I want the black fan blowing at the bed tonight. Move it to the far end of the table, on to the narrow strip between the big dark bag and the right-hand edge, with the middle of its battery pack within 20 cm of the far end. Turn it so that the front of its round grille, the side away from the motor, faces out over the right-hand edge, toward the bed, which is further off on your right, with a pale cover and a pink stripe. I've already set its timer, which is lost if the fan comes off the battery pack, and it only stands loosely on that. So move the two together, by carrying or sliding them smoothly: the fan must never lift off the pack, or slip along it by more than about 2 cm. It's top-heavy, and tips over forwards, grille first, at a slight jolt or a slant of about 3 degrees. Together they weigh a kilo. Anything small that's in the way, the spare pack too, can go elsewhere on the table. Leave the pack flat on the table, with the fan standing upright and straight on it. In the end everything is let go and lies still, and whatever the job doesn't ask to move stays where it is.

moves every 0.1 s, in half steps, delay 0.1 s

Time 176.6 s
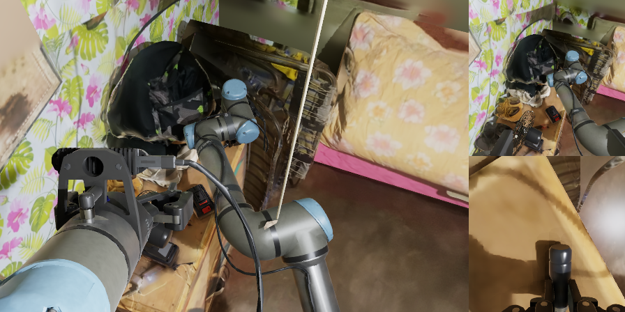C558 R497826464497600504566505425016 L468626317501570571600500498087

hold
R498496500500508500490
R498492498500514500490
R495492495500528500490
R491490492502536500490
R488490490502544500490
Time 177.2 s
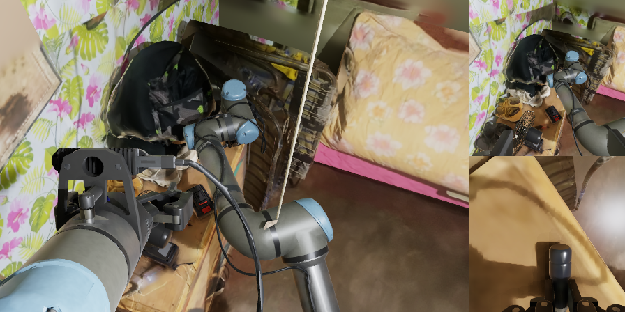C558 R496826464497600504555505416016 L468626317501570571600500498087

R488492488500544500490
R486492487500546500490
R486494487500546500490
R486492485502546500490
R487492483502546500490
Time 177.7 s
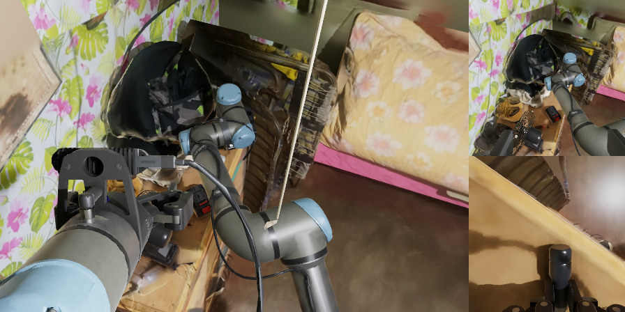C558 R494826460499600504522505403016 L468626317501570571600500498087

R487492480500546500490
R487492480500546500490
R488492478500544500490
R488494476502544498490
R488492474502534498490
